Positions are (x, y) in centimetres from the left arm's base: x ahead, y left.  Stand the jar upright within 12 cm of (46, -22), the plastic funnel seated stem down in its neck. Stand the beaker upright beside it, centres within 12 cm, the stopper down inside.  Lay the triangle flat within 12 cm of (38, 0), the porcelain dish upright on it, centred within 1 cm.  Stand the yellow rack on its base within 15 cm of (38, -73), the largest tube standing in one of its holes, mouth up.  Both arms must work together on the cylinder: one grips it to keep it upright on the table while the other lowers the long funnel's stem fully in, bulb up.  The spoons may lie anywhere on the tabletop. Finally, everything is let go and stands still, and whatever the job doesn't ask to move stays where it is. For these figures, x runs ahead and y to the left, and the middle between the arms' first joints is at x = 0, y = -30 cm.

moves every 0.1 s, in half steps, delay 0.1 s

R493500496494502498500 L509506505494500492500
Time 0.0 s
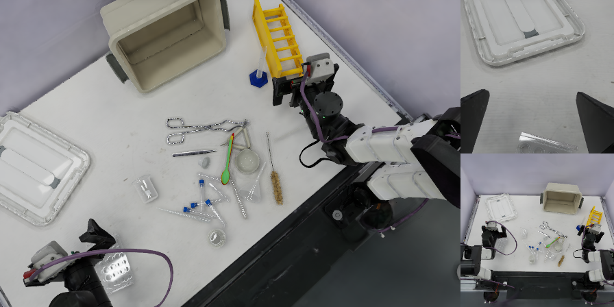C576 R539676349473518595404499473094 L408677245440519578578495562093

R485498493489504494500 L517512511486500486500
R470506480477500484500 L537528515469504472500
R451500475470498480500 L547532518459506461500
R426488464460492482490 L563526521447508454495
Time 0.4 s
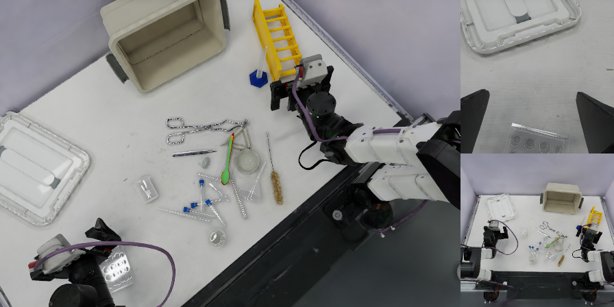C576 R535678346472529592405504470094 L413679247446532578580494559093

R413490451450490482490 L578530518437510445495
R400498438437492495475 L592524517426512442489
R394506428425498506481 L598518511420510439492
R407538412409510513468 L604520503409510438488
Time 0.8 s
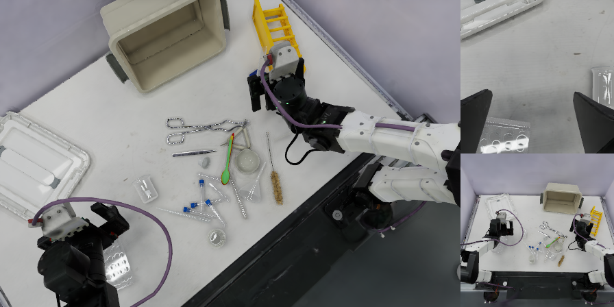C576 R516672340466548581407497462068 L423676257463561570584490553082

R418562398396520515479 L612526494399508434492
R448566381390532505468 L608522488394506440488
R471556372389540493480 L605514483393504445492
R487538372394544480483 L589516483399506455495
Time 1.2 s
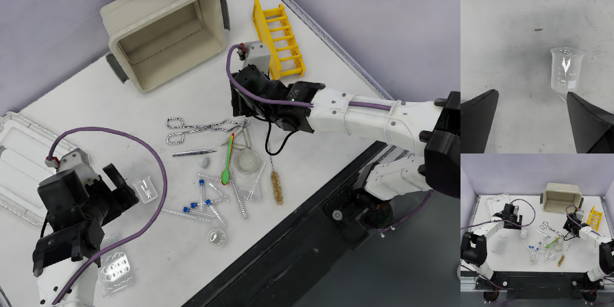C576 R505680329468576557406480473036 L434675266484588544585490552071

R499528372399548471494 L577516486407506465500
R505522387412544466500 L553522487427504476500
R509520401421542463500 L535524490442502486500
R507514425439532470500 L520522483459500490500
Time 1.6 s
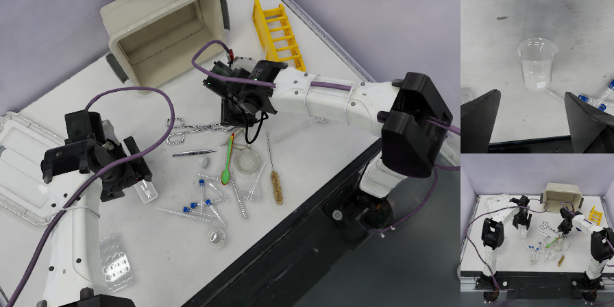C576 R500685314484596522401483501025 L442679274498599510586496550068

R502510444455526476500 L509516486471500494500
R506508461471516481500 L509508479481498495500
R507508472482510485500 L508498481487498497500
R509504479489506488500 L508492481490500497500
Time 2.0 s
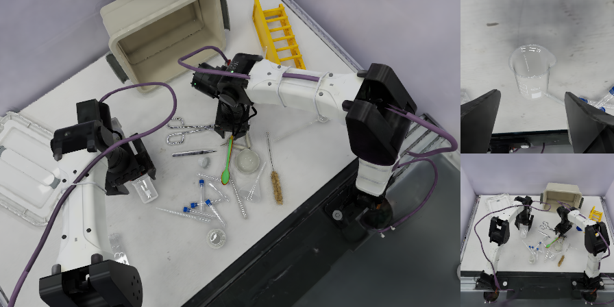C576 R499688307496600502401495514025 L442683275501600499586499550068

R507498485492504491500 L508492484491500498500
R503492490495504493500 L507492485491500498500
R502490491497502495500 L506492487493500499500
R502490491 L506494489494500498500
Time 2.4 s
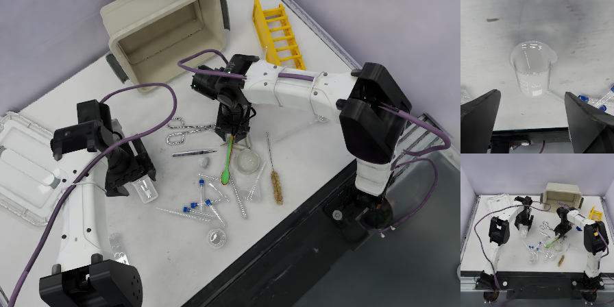C576 R500689306498600500401498516025 L443683274502600498586500550068

R502492491 L505498491
R501494493 L505500494
R502496494
R503498497
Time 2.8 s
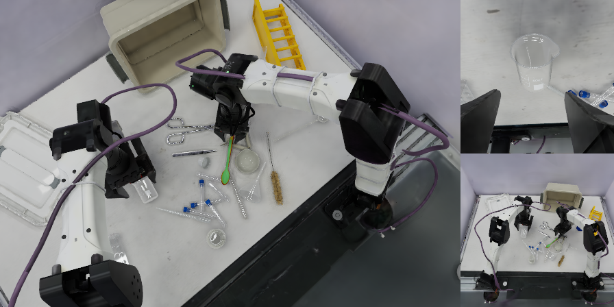C576 R500688305499600499401499516025 L443682273502600495586500550068

hold
hold
hold
hold
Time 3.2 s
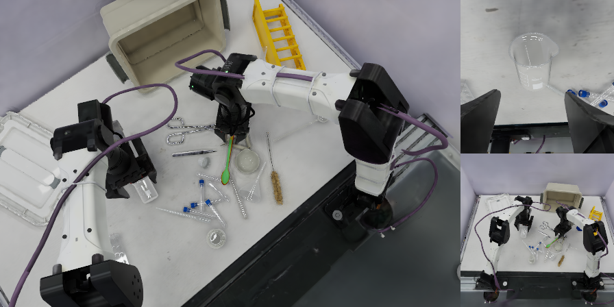C576 R500688305500600498401500516025 L443682273502600495586500550068

R493518489495500503500
R489538478489500504500
R491546480489500504500
R500550482492500501500
R505536488 L498518509503500503500
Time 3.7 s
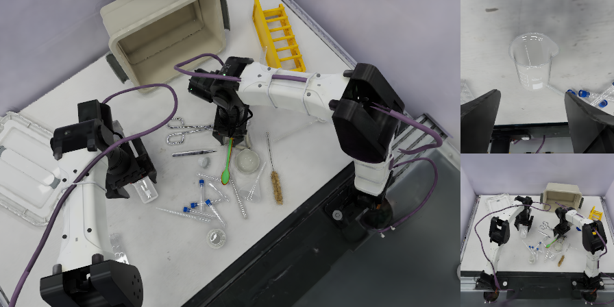C576 R499691303499600495401500516025 L443682273502600495586500550068

R505522494 L496534515507500504500
R504514495 L497556513506500502500
R507514495 L501568508
R509514495 L502564501502500501500
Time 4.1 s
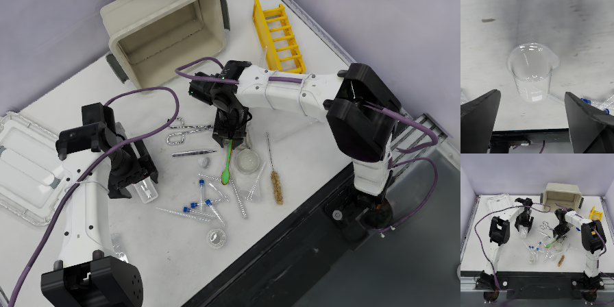C576 R498693302498600494401499516025 L443687273502600496586500551068

R509512495 L502562494500500500500
R505516497 L502544494
R497518500502500504500 L501526498
R497522500500500503500 L501512506
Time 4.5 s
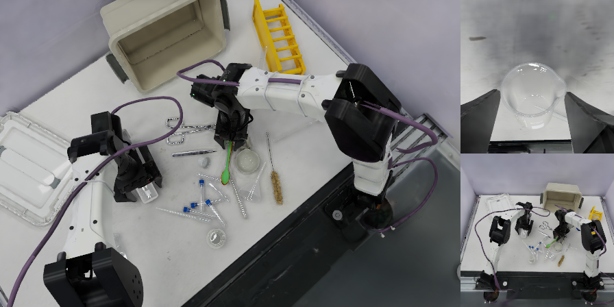C576 R499695302499600493401500516025 L444695272502600495586501551068

R501524498 L499506504
R498516499 L500506500
R500510500 L501506498
R499506502 L501504498
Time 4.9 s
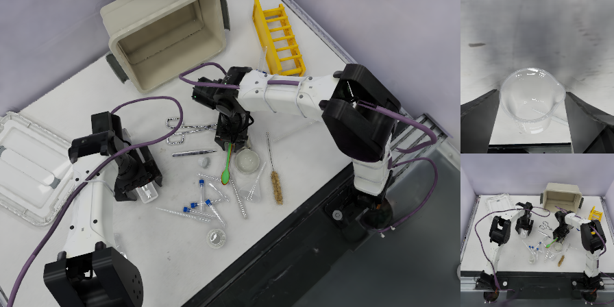C576 R499698301498600493401499516025 L444696272502600496586500551068

R500506500
R502504501
R503506500
R503504500500500497475 L501500498498500499462
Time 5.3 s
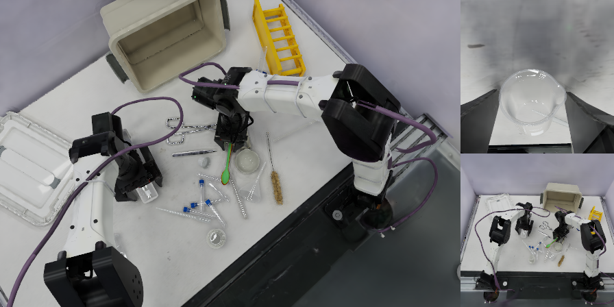C576 R499698302498600493401499516025 L444696272502600496586500551068

R503504500500500497475 L501500498498500499462
R500502500498500499485 L500500500498500499473
R502500501501500498495 L500500500499500502488
R502500501501500498495 L500500500499500502488
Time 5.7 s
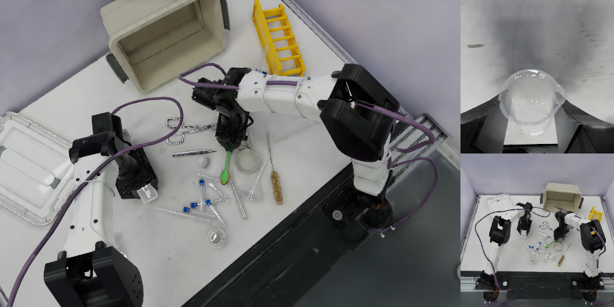C576 R499698301498600493401499516005 L444696272502600496586500551043

R502500501501500498495 L500500500499500502488
R503476503 L501480496497500500490
R505450504 L501462493496500499490
R503434503 L499442494
R496420507 L497428500
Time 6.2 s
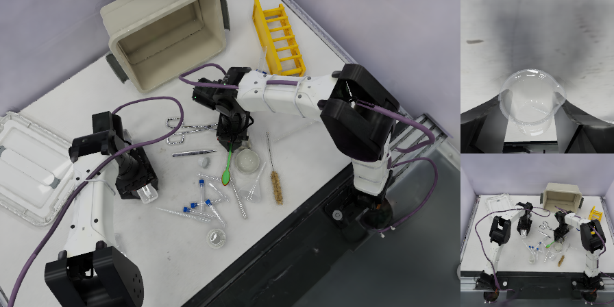C576 R500697301500600492401501516005 L444694272502600495586501551043

R495432509 L496440502500500500490
R498446506 L497458500500500500490
R501458506503500505495 L498480493
R498460506505500507495 L499488492
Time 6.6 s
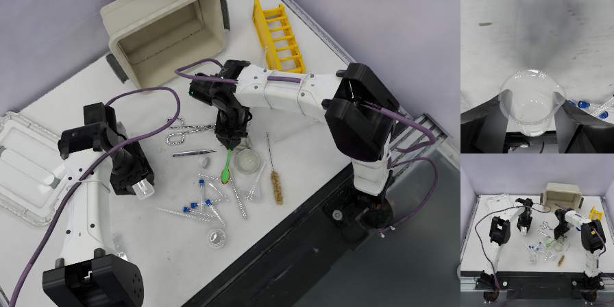C576 R500693301502600491401503516005 L444687274502600496586500551043

R492460509505500509495 L498490496
R492462509505500509495 L498490499
R492464509505500509495 L497490500
R492472509505500507495 L497490500
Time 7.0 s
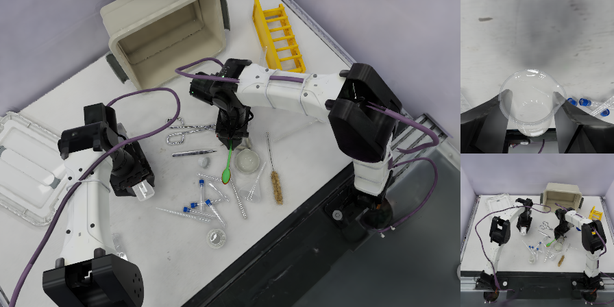C576 R500690301500600492401501516005 L444687273502600494586501551043

R496488505 L497490500
L496492502
R503508500 L496494502
R504508501 L497494503
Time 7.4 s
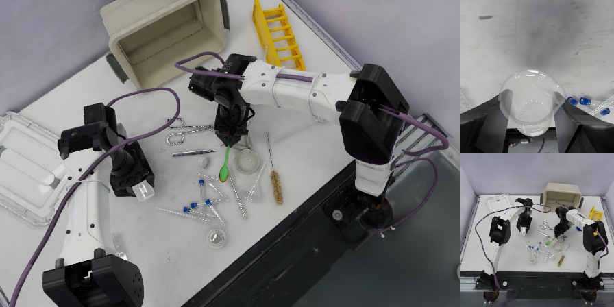C576 R499687302498600493401499516005 L444686273503600494586501551043

R503508500 L499496502
R503508500
R503508500
R503508500
R503506500
R501506498
R501506498
R501492508499508507495 L491488521513500516490
R502478517497518516495 L480476543524502530490
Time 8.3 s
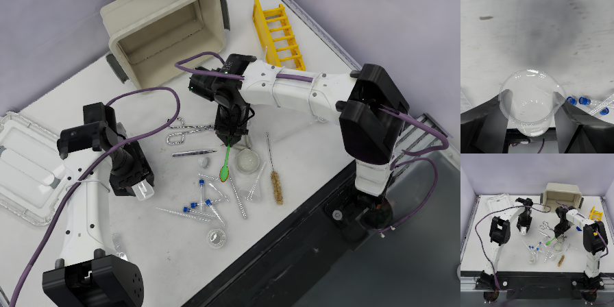C576 R499687302498600494401499516005 L444686273502600495586501551043

R533468522497526519495 L461464563536504553490
R559458523498534522495 L449448580546506570490
R598458516499538517495 L442434592555504584490
R622466510500542513495 L433424600561502595490
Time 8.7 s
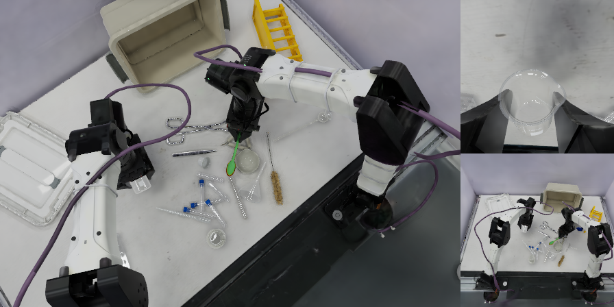C576 R507685305495600493404497528005 L441683278482598507587512548043

R646490499497544503495 L431426602566494602490
R658506488498546496495 L433426600569490601490
R651516484501546496495 L437430595572482598490
R642522482504546498495 L438430591576478594490
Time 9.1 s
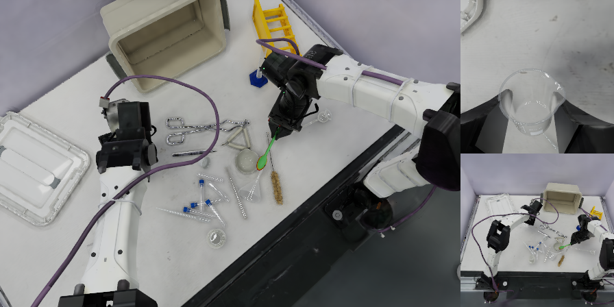C576 R534684305494600494415498552006 L436679290441575532577538552043

R623526483507540498495 L441428581584468583490
R608532483508536499495 L445422569593460572490
R582532482506530499495 L448428550602452556490
R567532482503526500495 L452444536606448541490
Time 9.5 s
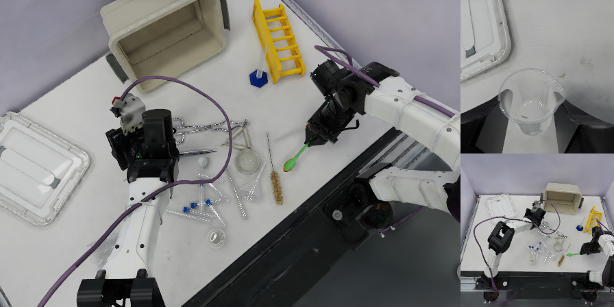C576 R552687302494600497427498569006 L431678298420543543559542568043

R542526483500516500495 L462478515597450524490
R527524483496508499495 L472510503588456513490
R512516489 L482524493569468505490
R505510494 L489528491556476502490
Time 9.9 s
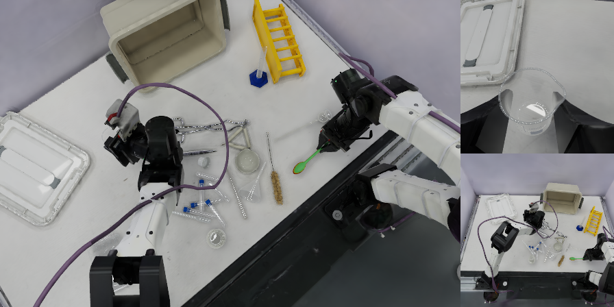C576 R559691299495600496435499576006 L426677301409516538541518590042

R503508497 L494524492536484501490
R500508497 L496524492523488501490
R500508497 L498520490514490501490
R500508497 L499518489509492502490
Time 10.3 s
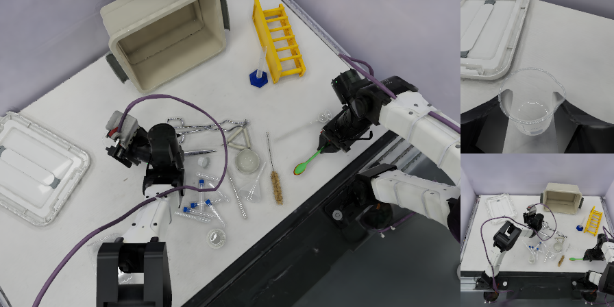C576 R559691299495600496435500576006 L425680302407510535535504593042

R500506497 L499518489507492501490
L500518490506494502490
L500518490504494501490
L500518490504494501490
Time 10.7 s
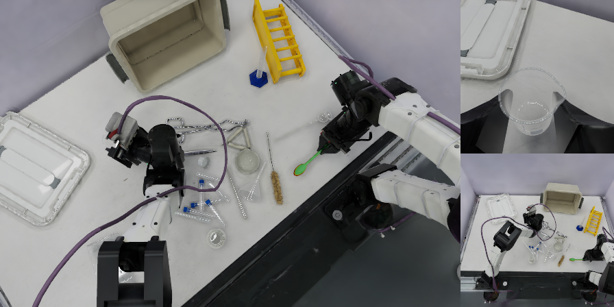C576 R559692298495600496435500576006 L425680301406510534534502594042

L499516492
L501508496
hold
hold
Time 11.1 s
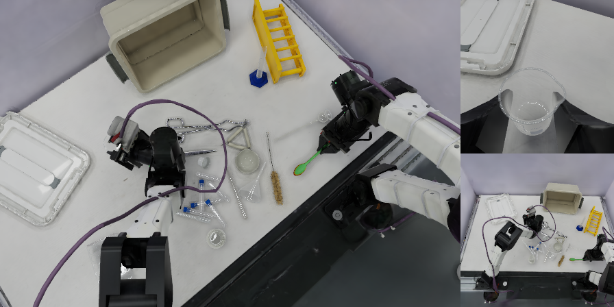C576 R559692299495600496435499576006 L425682300406509532532502595042

hold
hold
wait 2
R499518502502500501495 L503518500
R498538506 L504536501503500500490
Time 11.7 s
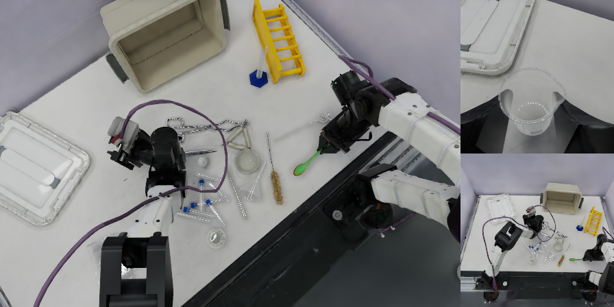C576 R559692299495600496435499576006 L425682300406509532532501595042

R499546504 L504550501500500500490
R498544506 L504556498
R497524510 L503536497
R495512512 L501512498
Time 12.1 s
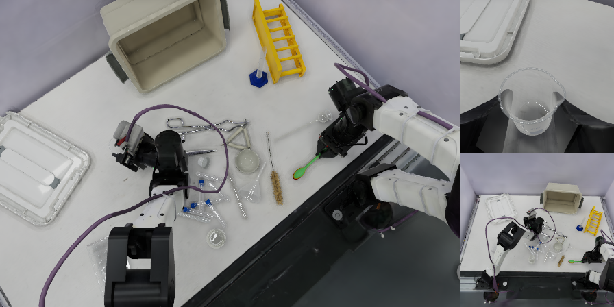C576 R560699297495600494435501576006 L425689300406509532532502595042

R495502512
R496502507 L500494503
R499500504
R497500503
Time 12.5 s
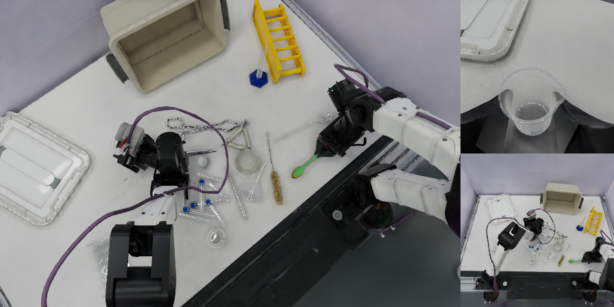C576 R560699298494600497435499576006 L425690300406509532532501595042

hold
hold
R499500502498500499517 L500500500500500500529
R499500502498500499517 L500500500500502500529
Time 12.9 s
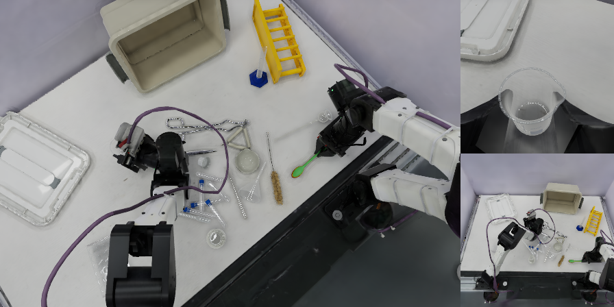C576 R560700298494600497435499576006 L425690300406509532532501595046

R499500502498502499515 L500500500500502500524
hold
hold
hold
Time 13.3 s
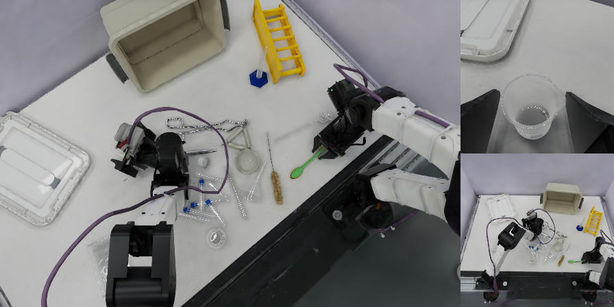C576 R559700298494600496435499576021 L425690300406508532532500595070

hold
R504478498 L500478503
R508458494497502497500 L499454504
R509432502495508496500 L505424504496502499500
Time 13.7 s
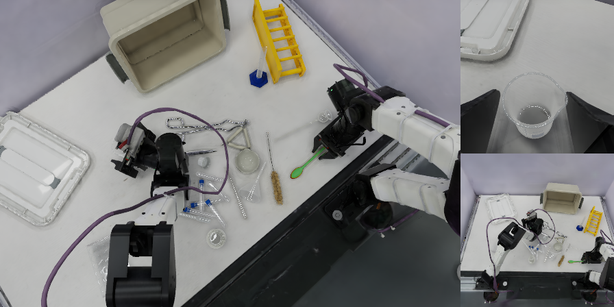C576 R560699298495600495435500576021 L425690300406508532532500595070

R505412512497512497500 L507392504497504497500
R498412537497518497500 L522376502497510495500
R492420553495522496500 L536378504496514492500
R480428584491528495510 L555416483484522484500
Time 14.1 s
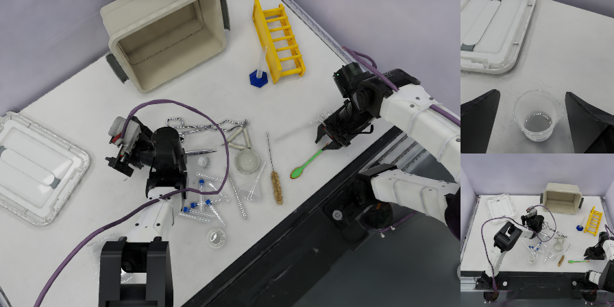C576 R558687303494600496439499579021 L426678299406510533533503594070

R470436608488532495510 L567454462471528479500
R464442628487536497517 L592482426457534470500
R460446636488536498511 L611498392445540463500
R457450636489536501517 L628504370442542457500
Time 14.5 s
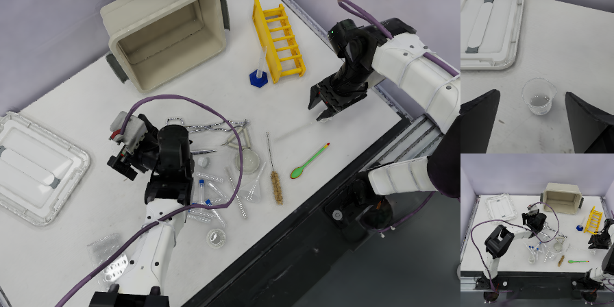C576 R552678323495600493451504587036 L437668294412522543546509589070

R453452635489536504511 L637506359442542454500
R451460634491534508514 L638510355443538453500
R450466635493534512507 L637516351444536451500
R451480625496526517505 L636522348446532450500
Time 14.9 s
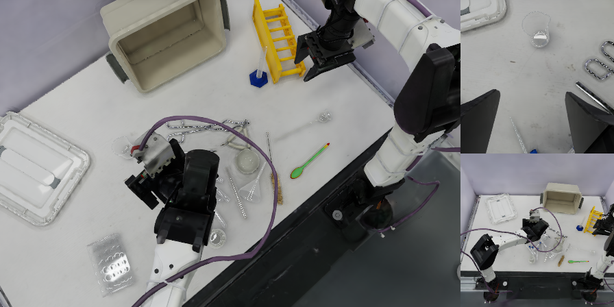C576 R543672352491599493467503594056 L461664275434552554569515570070

R451492615499518520500 L633518348451530449500
R459504591500512518500 L629516350457526446500
R462508575502506517500 L625516352461522444500
R474514544498504512500 L606530359462514448500
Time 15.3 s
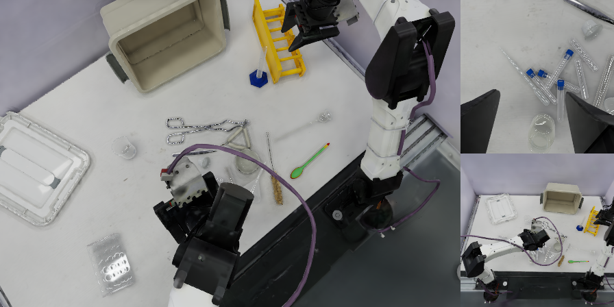C576 R535674371483598496473499596056 L482664256459575552584508554070

R485516524496502507500 L591544368463508454500
R495510506496502505500 L561552395469502469500
L539550418474496478500
R500490503 L518538447482494488500
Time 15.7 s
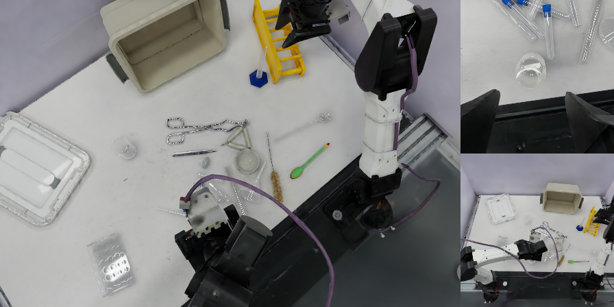C576 R533677373481598494474501596056 L493671240475587542587501549070

R500488503 L505526465488494493500
R500488503 L501512477493494496500
R500488503 L501504486497496497500
R500490503 L502498491
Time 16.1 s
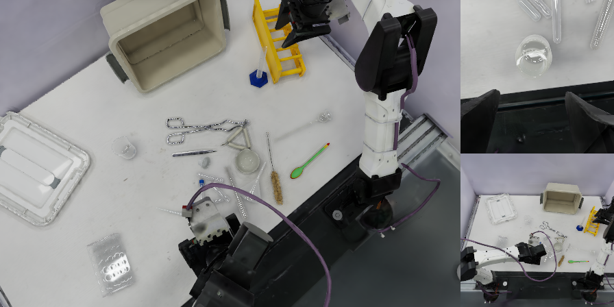C576 R533677374480598494474500597056 L494674237476589538586502551070

R500492500 L500498490
R501494498 L499498492
R500496497 L499496492
R501496498 L501496493
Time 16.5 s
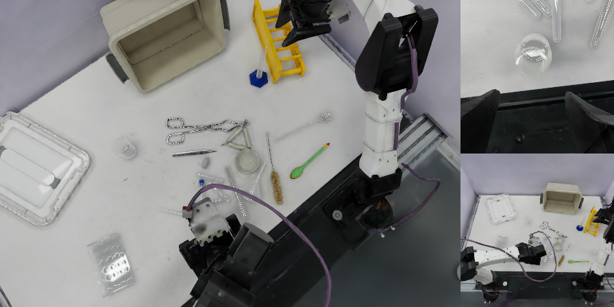C576 R533676374480598495474500597056 L494674236476589538586501551070

L499496494
L498498493
L497500495
L498500496
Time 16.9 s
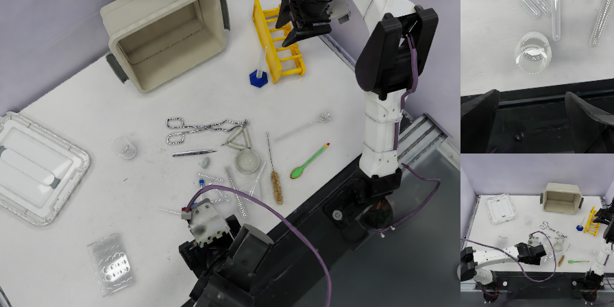C576 R533676374480598494474500597056 L494674236477590538586501552070

hold
hold
hold
hold
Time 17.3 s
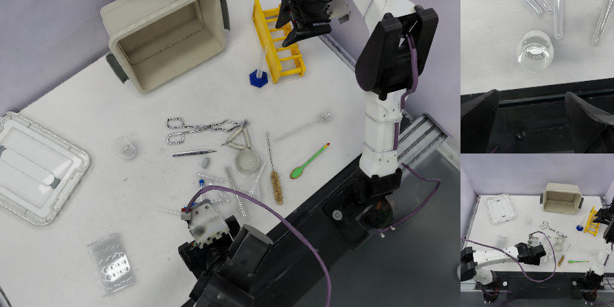C576 R533676374480598494474500597056 L494674235476590537586501552070

hold
R492510506504500501500 L499522514
R485522511507500501500 L495542527500502500500
R481542510507500501500 L491562536
R481558505 L488574542501504498500
R485564496500500500500 L484572541501502498500
R486560491500498500500 L484566538503502500500
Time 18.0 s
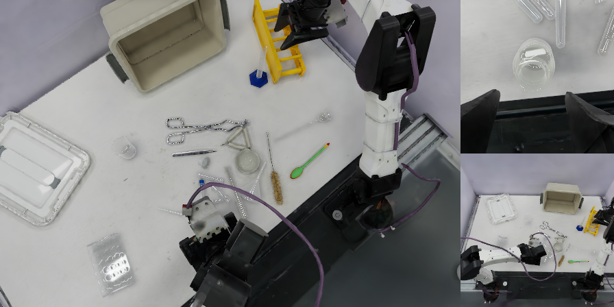C576 R533682374479598495475500597056 L493682237476590536586502552070

R488540495 L493542533
R490526497 L497526526
R487512500 L499512520
R490510497 L496508515
